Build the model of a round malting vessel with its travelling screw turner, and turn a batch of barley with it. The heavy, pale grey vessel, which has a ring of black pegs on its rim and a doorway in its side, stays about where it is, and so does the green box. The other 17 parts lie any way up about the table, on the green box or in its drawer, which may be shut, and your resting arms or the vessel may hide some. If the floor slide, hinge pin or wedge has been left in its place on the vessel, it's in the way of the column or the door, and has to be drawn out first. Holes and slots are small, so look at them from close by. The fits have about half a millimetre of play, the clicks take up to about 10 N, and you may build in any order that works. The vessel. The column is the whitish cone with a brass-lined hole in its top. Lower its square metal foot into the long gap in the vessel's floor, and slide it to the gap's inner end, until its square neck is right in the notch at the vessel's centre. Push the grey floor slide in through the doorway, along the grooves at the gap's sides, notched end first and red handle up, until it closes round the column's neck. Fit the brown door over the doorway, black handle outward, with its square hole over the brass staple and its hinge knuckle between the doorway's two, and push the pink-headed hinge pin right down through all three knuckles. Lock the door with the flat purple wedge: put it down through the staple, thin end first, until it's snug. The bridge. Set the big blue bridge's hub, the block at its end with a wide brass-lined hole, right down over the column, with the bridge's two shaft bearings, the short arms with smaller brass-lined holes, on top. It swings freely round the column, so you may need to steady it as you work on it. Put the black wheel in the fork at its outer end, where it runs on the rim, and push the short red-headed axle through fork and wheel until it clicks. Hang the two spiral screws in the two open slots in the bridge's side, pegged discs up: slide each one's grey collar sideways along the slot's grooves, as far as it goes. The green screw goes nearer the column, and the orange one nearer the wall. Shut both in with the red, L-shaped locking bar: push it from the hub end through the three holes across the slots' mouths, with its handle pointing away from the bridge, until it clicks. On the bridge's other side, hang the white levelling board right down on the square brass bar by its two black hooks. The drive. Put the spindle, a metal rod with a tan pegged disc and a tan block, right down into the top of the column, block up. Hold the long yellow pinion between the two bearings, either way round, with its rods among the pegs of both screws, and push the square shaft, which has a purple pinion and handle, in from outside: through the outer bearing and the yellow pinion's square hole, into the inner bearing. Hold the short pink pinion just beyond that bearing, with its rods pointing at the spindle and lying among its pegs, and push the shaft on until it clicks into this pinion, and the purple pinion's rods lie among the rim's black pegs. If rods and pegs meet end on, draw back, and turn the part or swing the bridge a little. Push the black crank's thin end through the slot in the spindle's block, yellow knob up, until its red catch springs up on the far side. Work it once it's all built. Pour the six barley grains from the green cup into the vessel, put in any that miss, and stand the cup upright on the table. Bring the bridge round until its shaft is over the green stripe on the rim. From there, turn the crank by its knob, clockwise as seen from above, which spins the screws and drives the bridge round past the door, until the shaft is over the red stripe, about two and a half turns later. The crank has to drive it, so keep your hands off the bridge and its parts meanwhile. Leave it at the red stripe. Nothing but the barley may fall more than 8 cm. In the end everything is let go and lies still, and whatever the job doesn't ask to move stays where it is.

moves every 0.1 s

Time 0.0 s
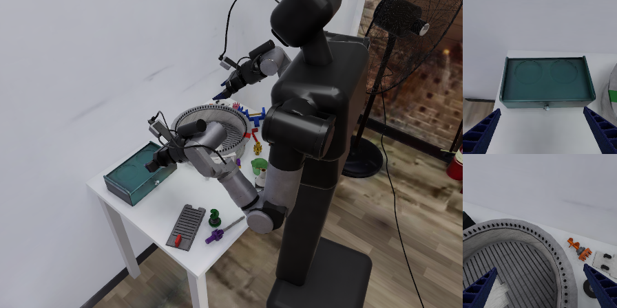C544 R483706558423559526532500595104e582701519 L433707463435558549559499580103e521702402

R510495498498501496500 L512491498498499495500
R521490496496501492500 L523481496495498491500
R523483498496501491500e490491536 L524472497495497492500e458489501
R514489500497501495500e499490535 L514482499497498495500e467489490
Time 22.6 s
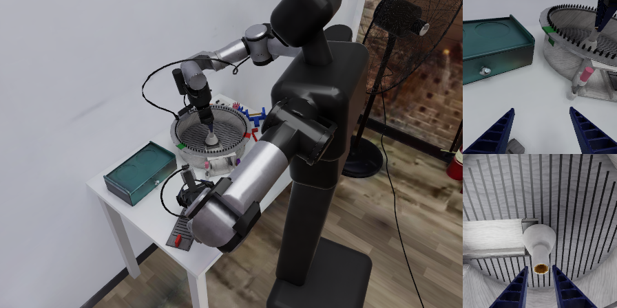C544 R477738533512599505474498597031e524646541 L461737458472539588592486536067e488653359

L493506470497507511491
L494508473497505508495
L494508474497506508500
L494507469496510509500
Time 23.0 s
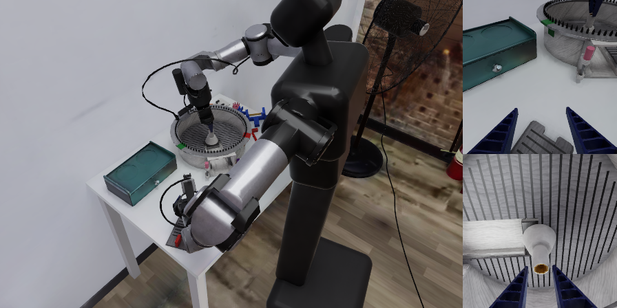C544 R477738533512599505474498597031e524646541 L459739447476538589597499526061e488650359

L493508471496507507500
L492507472495508506491
L494508469494511505491
L492506473494508505495
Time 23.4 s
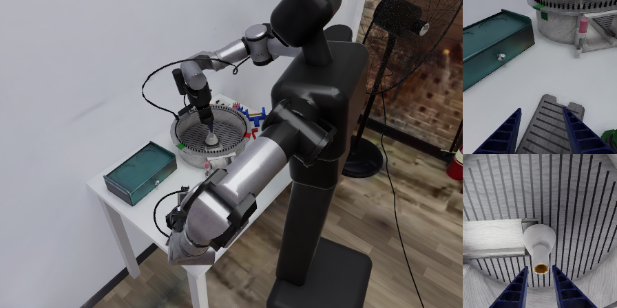C544 R477738533512599505474498597031e524646541 L456742435485542589599509512052e486647360

L493507473493509503491
L494507469492512502491
L491506475493508502495
L492506475492508500491
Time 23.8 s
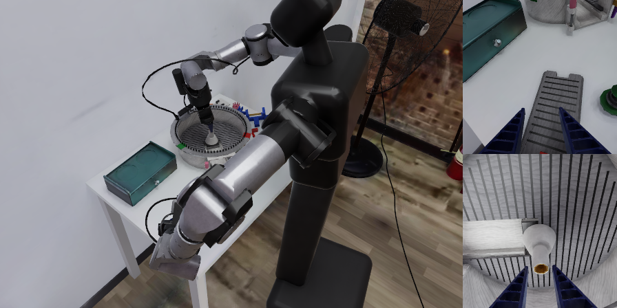C544 R477738533512599505474498597031e524646541 L454744425496550586599512497042e484646361

L494507470490512499491
L493505478493508500495
L494504483494506499500
L497506481492507497500
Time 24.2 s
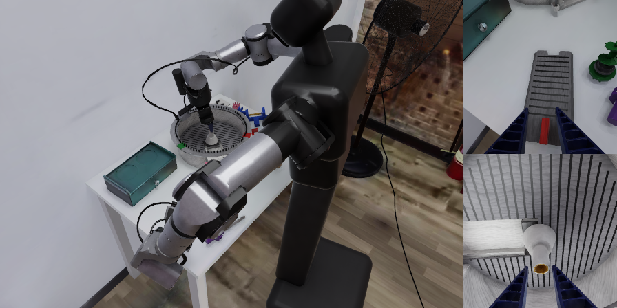C544 R477738533512599505474498597031e524646541 L453746415508560580598509484035e481645364

L493505480492506498500
L496503488495504499500
L497503490496503499491e500503500
L499503490496504498491e500504501
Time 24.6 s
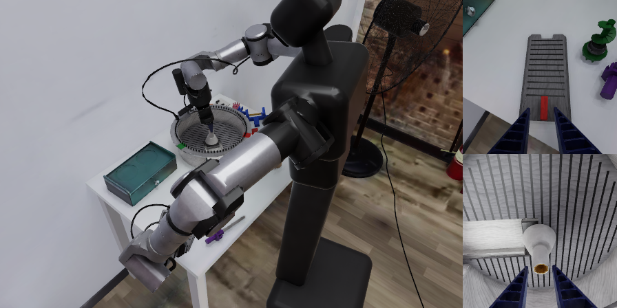C544 R477738533512599505474498597031e524646541 L451747409515565574597505476029e480646366

L496502492496503499495
L497502493496502499500
L498502494497502499500
L499502494497502499500
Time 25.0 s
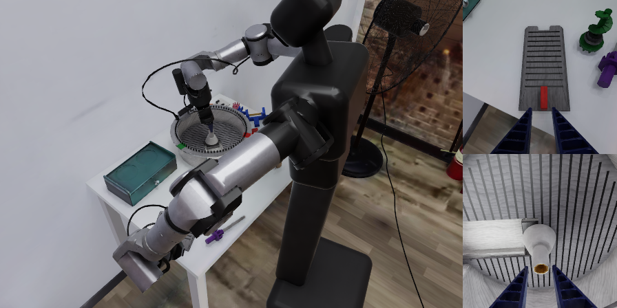C544 R477738533512599505474498597031e524646541 L450748407518569570596502473026e479646367

L499502494497502499500
L499502494497502499500
L499502496
L499501498
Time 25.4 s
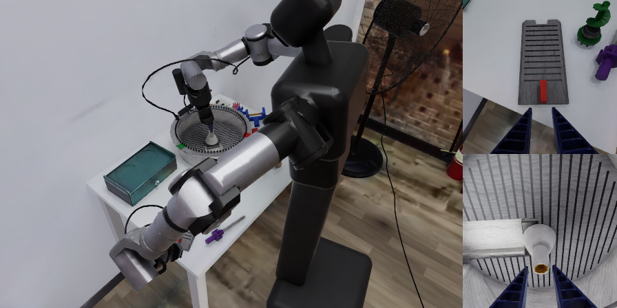C544 R477738533512599505474498597031e524646541 L450748405520571568596501471026e478647368

hold
hold
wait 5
L503506506
L504511510
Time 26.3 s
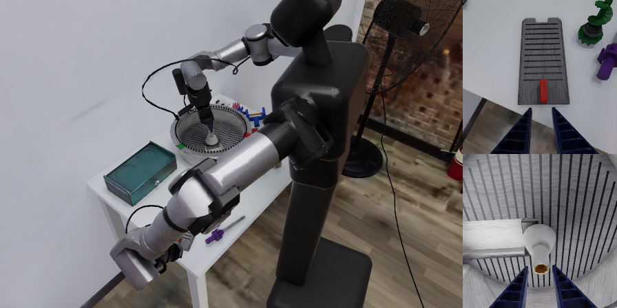C544 R477738533512599505474498597031e524646541 L450749405520571568596501471026e478647368

L505510510500501499500
L503508507
L502508505
L502507505
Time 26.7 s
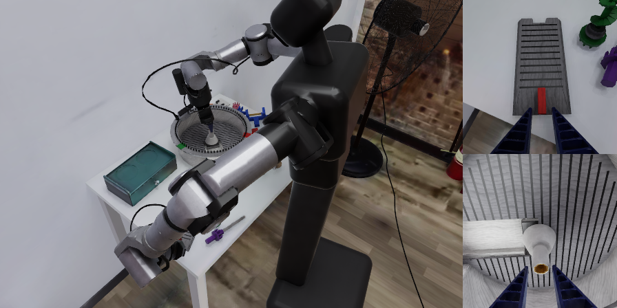C544 R477738533512599505474498597031e524646541 L452753409521571567595500470026e477650370

L502505504
L501504505
L501504505
L501504505e503506499
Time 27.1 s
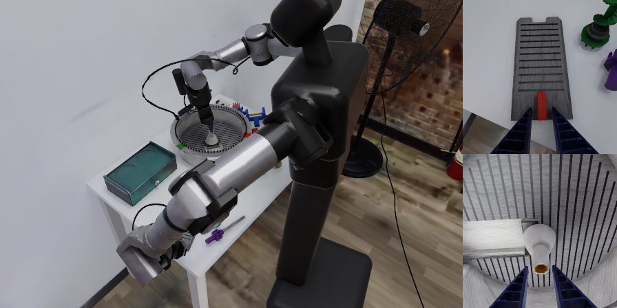C544 R477738533512599505474498597030e524646541 L452755410522571567595499470026e477651370

L501505504e503506499
L500502504
hold
L499500500501500500474
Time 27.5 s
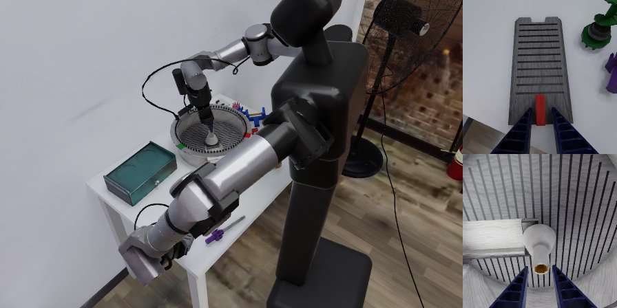C544 R477738533512599505474498597030e524646541 L453756411522571567595499470019e478652370

L499500500501500500474
L499500501500500501488
L499500501500500501491
L499500501500500500491
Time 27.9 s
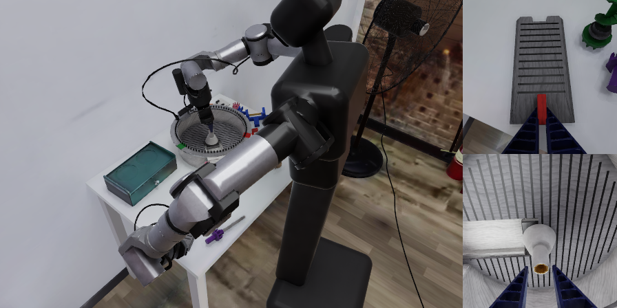C544 R477738533512599505474498597030e524646541 L453756411521571567595500470010e478652370

L500499500500500500491
hold
hold
hold
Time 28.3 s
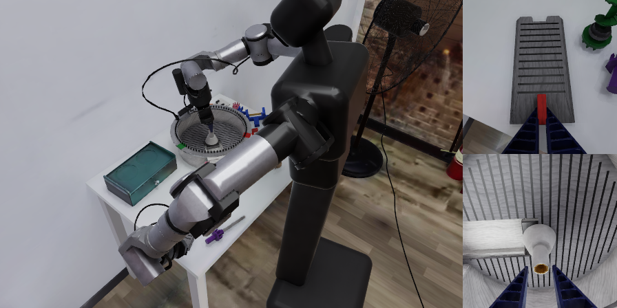C544 R477738533512599505474498597030e524646542 L453756411521571567595500470010e478651370

hold
R498488499 L500488500
R497475498 L500477501
R502468492497496506500 L505464504499499499491
R512468486494492511500 L511456507498499497491
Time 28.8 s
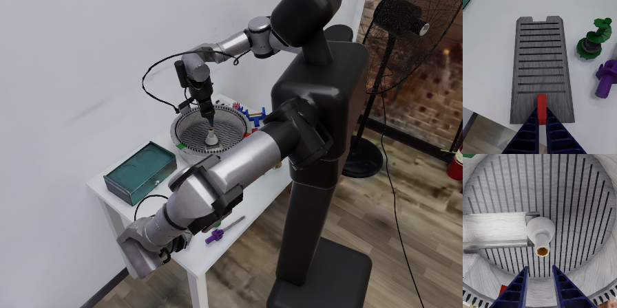C544 R478728532507600503472499596030e527641548 L453745412521572566596498471010e479640365

R516478485494491511500 L512457510499499497491
R515488485494492510500 L512464510499499498491
R514493487494493509500 L512467508499499498491
R513494488495494510500 L514468511498499498491
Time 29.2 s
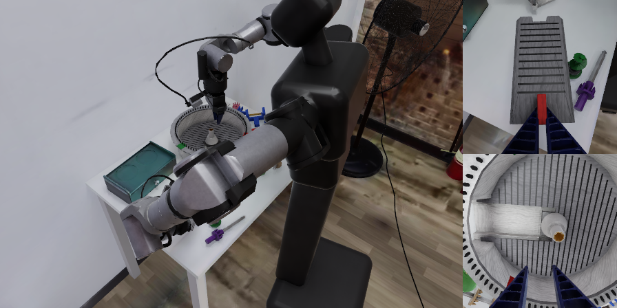C544 R484723527492600496463501593030e539636561 L458729415522573565596495474010e484626360

R513496487495495511500e528504521 L517470513497498498491
R514497488494495510500e528506519 L518471514498498498491
R513498488494496510500 L521475516499497498491
R512498489495497511500 L523477519498497498491
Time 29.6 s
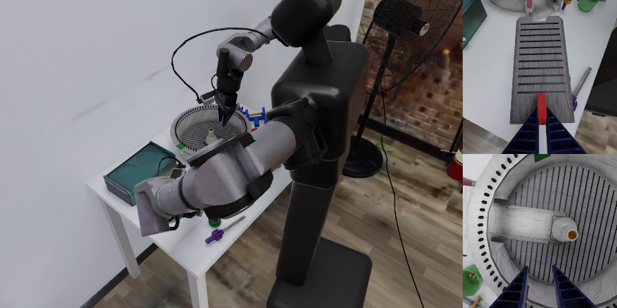C544 R489722523477596488457501591030e551637569 L465719420521575562597491479010e491616356

R513499488495497511500 L525478519498497498491
R513499489496497511500 L525484522500495500491
R513499489496497511500 L529492522500494501491
R513500489496498511500 L531494522500494500491
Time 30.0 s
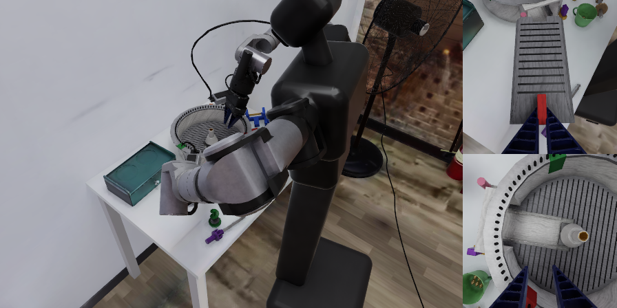C544 R493722519461590482455498589030e563638574 L476713428515577562599491487010e498611354

R513501489496498511500 L530501522501493500491
R514502488497498511500 L529509521502491502491
R515503489497499511500 L531513519502491501491
R515503489498498511500 L529518517502491501491
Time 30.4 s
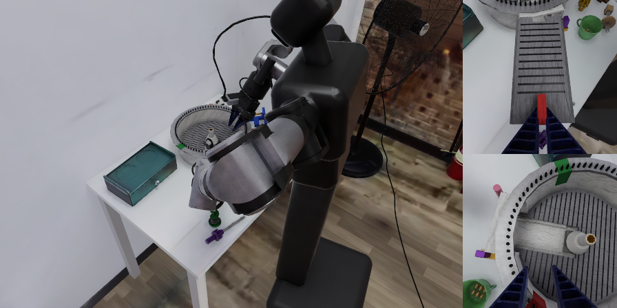C544 R497722515446581478454492588030e574641576 L486717436504576565600495500010e499611353

R516504490499498511500 L527522517502490501491
R516504488498499510500 L527523516503490500491
R516505489499499510500 L522528512500491500491
R515505489500499511500 L519535510500492501491e484548500
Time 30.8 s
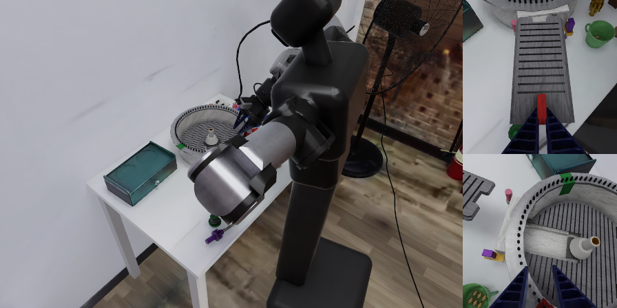C544 R502723512432570478454483587030e585647575 L493728442493573568599498512010e492622355

R516507489500499510500 L520534508501493500491
R517507488501498510500 L512533506502493500491
R516507488501498510500e533522488 L512534506502494500491
R516508488501498510500e534521486 L510535504501494500491
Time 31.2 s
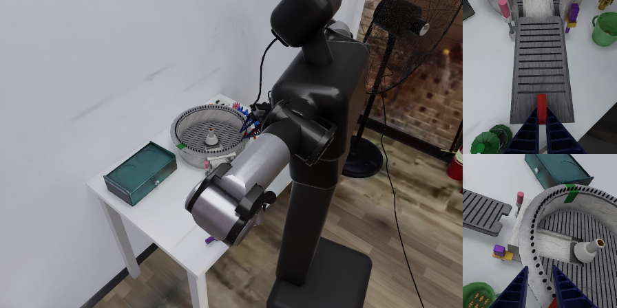C544 R508725507422558477455473585030e598656571 L498741445485570569598499521010e490642355

R516510489504498512500 L508532510500495500491
R520513487506497513500 L504529516500495501491
R516511491503498507500 L503516512e505525505
R514514492504497505500 L503506502e505507499
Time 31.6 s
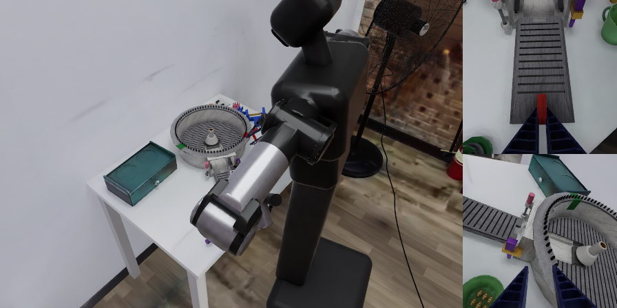C544 R514728503414547478457460581030e609662564 L500750450481570569596500526010e491655358

R511512491506495509500
R514515491505495507500
R512514494504496505500
R508512495504497504500
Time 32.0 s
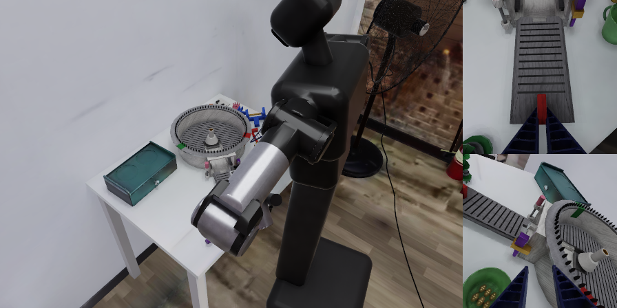C544 R518732501411539475457449575030e614666559 L500750450481570569596500527010e491655358

R507510495503497503500
R505507496502498502500
R504507496502498502500
R503505496502498502500
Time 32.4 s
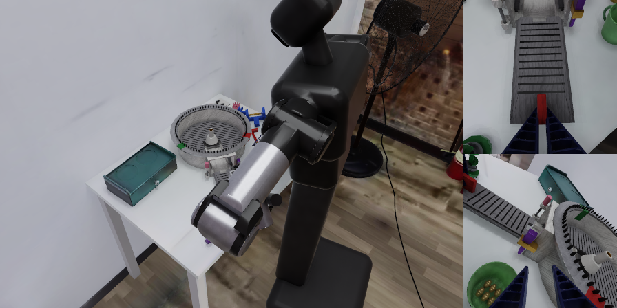C544 R520735499411537474456445571030e615667558 L500750450481570569596500527010e491655358

R504505497502499501500
R503504497502499502500
R503505497501498502500
R502504499
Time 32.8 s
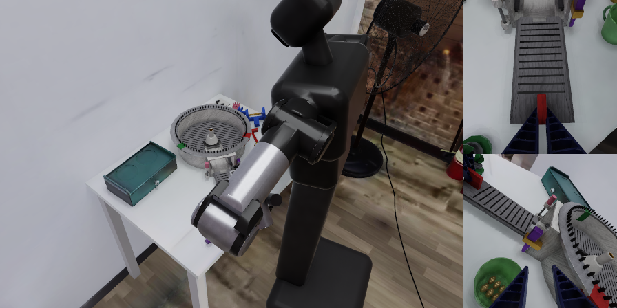C544 R521737498411536473456443570030e615668557 L500750450481570569596500527010e491655358

hold
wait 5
L499501501
L499501501499500499491
hold
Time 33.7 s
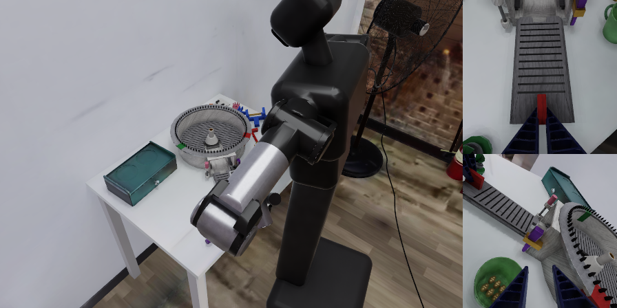C544 R521737498411535473456443569030e615668557 L500751450481571568596500527010e491655358

hold
hold
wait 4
L499501503
L498501506
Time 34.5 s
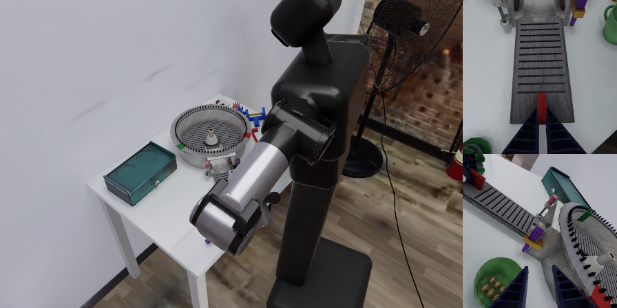C544 R521737498411535472456443569030e615668557 L500751451482571568596499527010e490656359

L498501508
L498501507
L498501507
L498501507
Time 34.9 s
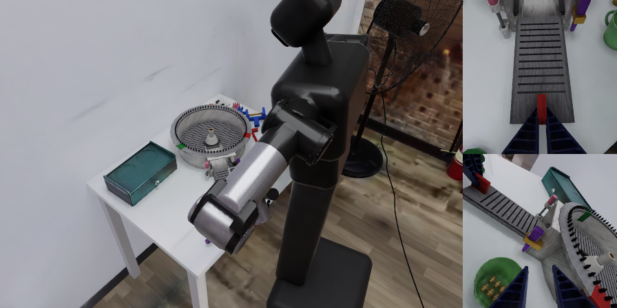C544 R521737498411535472456443569030e615668557 L499751454482571568596499527010e489657361

L497501508
L497501508
L498501507
L498501506
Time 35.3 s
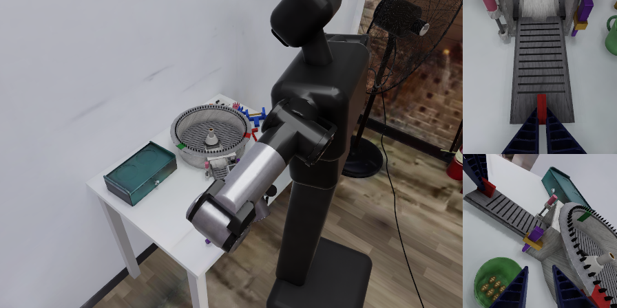C544 R521737498411535472456443569030e615668557 L498751456482571568596499527010e488659363

L498501506
L498500508
L498499507
L499500504
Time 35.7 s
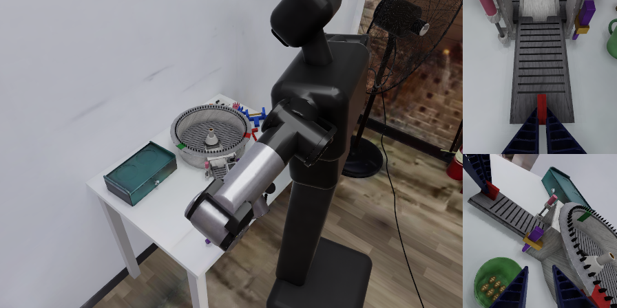C544 R521737498411535472456443569030e615668557 L498751458482571568596499527010e487660364

hold
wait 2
L498500508
L496500515
L495499518
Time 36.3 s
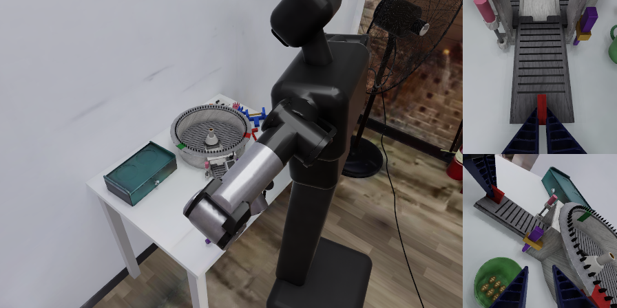C544 R521737498411535472456443569030e615668557 L497751462482571568596499527010e485662367

L495499519
L495500519
L495500518
L495500518
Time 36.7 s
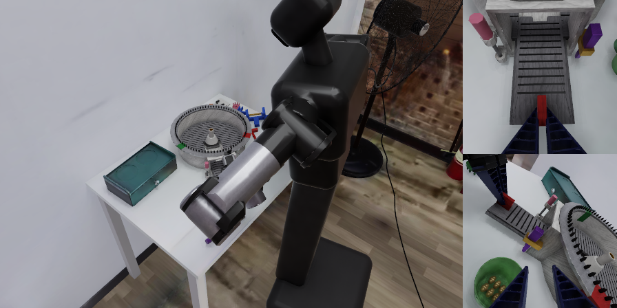C544 R521737498411535472456443569030e615668557 L495751468482571567596499527010e483664371

L500500500
L500500500500500500491
L503502493
L502501497
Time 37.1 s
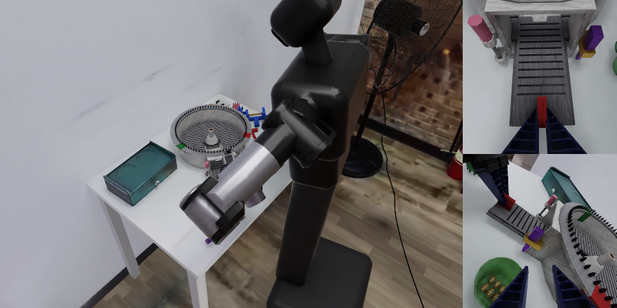C544 R521737498411535472456443569030e615668557 L495751468482571568596500527010e483664372

L502501497e501499498
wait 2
L502501498
L502501497
L501501499
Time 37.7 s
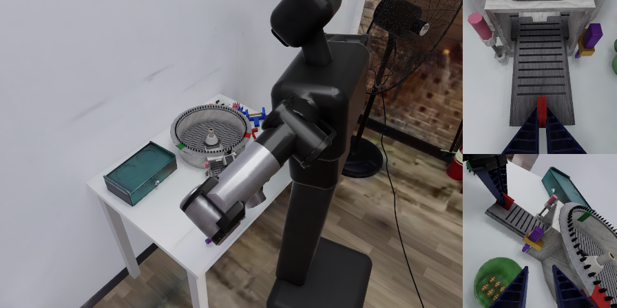C544 R521737498411535472456443569030e615668557 L495751468482571568596500527010e483664371

L500501502
L499501505
L499501506
L498500507
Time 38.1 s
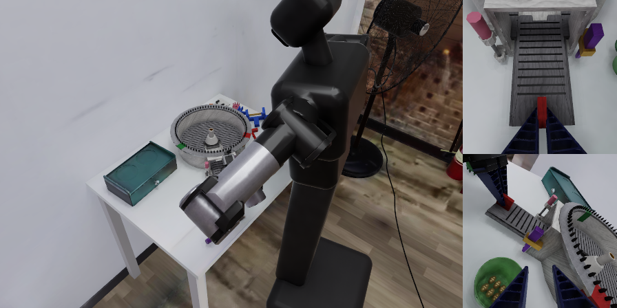C544 R521737498411535472456443569030e615668557 L495752468482572567596499527010e482664372

L498500509
L498500509
L498500509
L498500508
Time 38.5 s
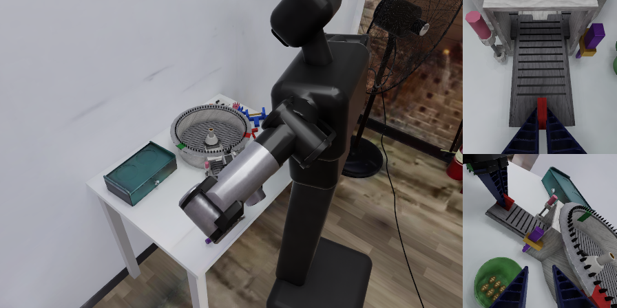C544 R521737498411535472456443569030e615668557 L495752469482573566596499528010e482665373

L498499508
L500500500500500500491
L500500500
hold
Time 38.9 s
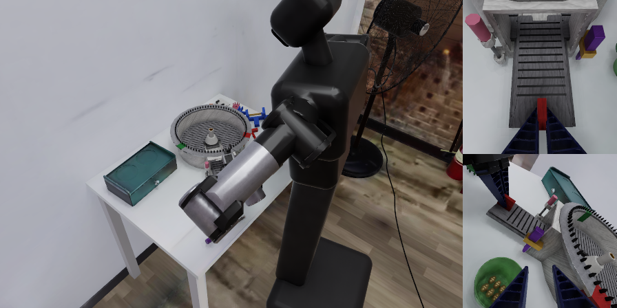C544 R521737498411535472456443569030e615668557 L495752469482572567596499527010e482665373

hold
hold
L500500500500500500514
L500500500500500500509
L500500500500500500506
